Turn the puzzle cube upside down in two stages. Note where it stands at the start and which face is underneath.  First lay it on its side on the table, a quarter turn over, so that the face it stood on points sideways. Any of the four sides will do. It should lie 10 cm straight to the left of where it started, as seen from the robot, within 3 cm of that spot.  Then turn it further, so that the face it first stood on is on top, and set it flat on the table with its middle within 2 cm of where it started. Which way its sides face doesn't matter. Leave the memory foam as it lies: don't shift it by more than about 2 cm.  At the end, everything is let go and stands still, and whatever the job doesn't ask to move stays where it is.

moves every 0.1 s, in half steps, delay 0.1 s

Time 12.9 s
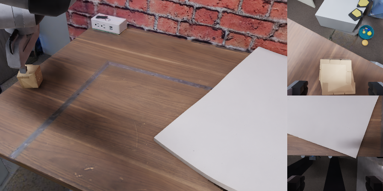C541 R591566281501600497592498461078e545477177 L405618426495600499493501600077e451514328

L485502500501500460500
L486504502501500460500
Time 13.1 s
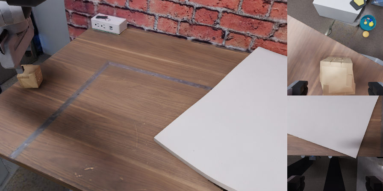C541 R591566281501600497592498461078e545477177 L403618425510600499493502600077e444513328

L485504505503500459500
L485506505504500461500
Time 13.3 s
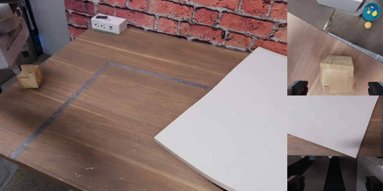C541 R591566281501600497592498461078e545477177 L402618425525597500493502600077e437514329

L486508504502500466500
L493506503501500478500
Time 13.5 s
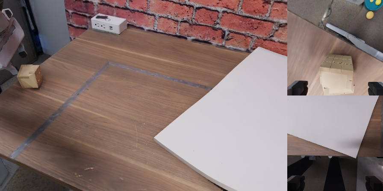C541 R591566281501600497592498461078e545477177 L400619425537593501494502600077e432517329

L495506504501500478500
L495506503502500475500
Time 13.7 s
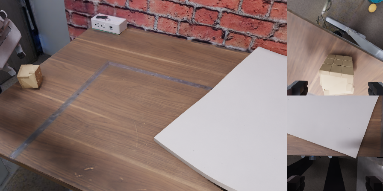C541 R591566281501600497592498461078e545477177 L400619425544590501494502600077e428519329

L487506501502500475500
L488506503502500481500
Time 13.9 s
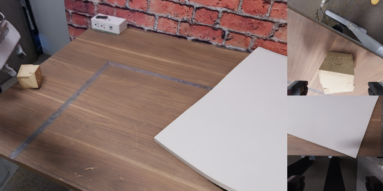C541 R591566281501600497592498461078e545477177 L398620425552585502494502600077e424521329

L498502505501502484500
L500504504500500491500
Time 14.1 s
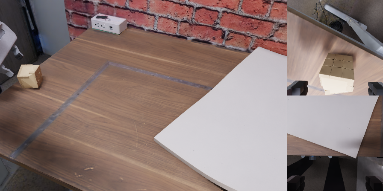C541 R591566281501600497592498461078e545477177 L398620425557582502494502600077e422523330

L496502502
hold
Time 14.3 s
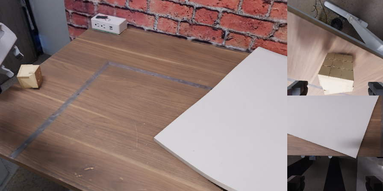C541 R591566281501600497592498461078e545477177 L397620425558582502494502600077e421524330

L503500503
hold
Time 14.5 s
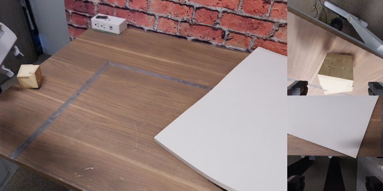C541 R591566281501600497592498461078e545477177 L398620426558582502494502600077e421524330

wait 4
L513516500502502499500
L522526501
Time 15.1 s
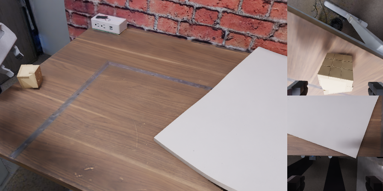C541 R591566281501600497592498461078e545477177 L398621426558581502494502600077e421525330

L524532500502504499500
L516522501
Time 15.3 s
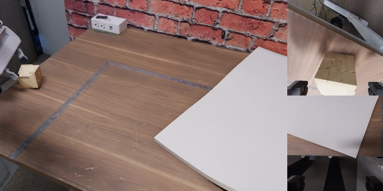C541 R591566281501600497592498461078e545477177 L401625426558581502496501600077e422525330

L509512500
L507512501
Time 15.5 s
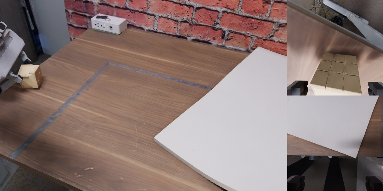C541 R591566281501600497592498461078e545477177 L402626426559581501496501600077e422526331

L509514500
L509514500
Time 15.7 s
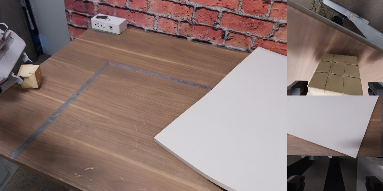C541 R591566281501600497592498461078e545477177 L403628426559581501496501600077e422527331

L509510500
L504506500
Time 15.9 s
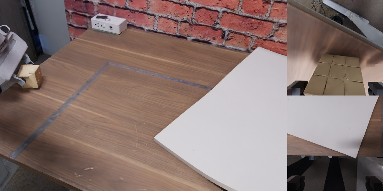C541 R591566281501600497592498461078e545477177 L404629426559581501496501600077e423527331

L504506500500500500495
L504506500500500500495
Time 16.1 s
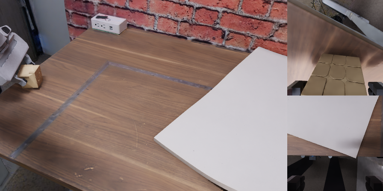C541 R591566281501600497592498461078e545477177 L404629426559581501496501600075e423527331

L503504501500500500491
L500502500500500500491
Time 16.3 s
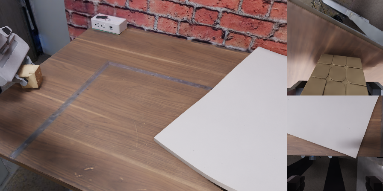C541 R591566281501600497592498461078e545477177 L405630426559581501496501600069e423527332

L500500500500500500495
L500500500500500500491
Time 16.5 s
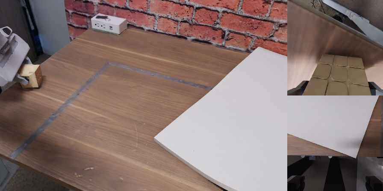C541 R591566281501600497592498461078e545477177 L405630426559581502496501600059e423528332

L500500500500500500495
L500500500500500500495
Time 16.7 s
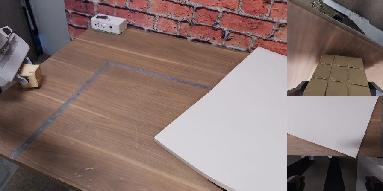C541 R591566281501600497592498461078e545477177 L405630426559581502496501600058e423528332

L500488500501500506495
L500476500500500513506
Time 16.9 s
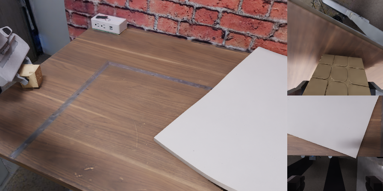C541 R591566281501600497592498461078e545477177 L405630426558582502496501600058e424527331

L505466496498500525500
L510468493498500534500
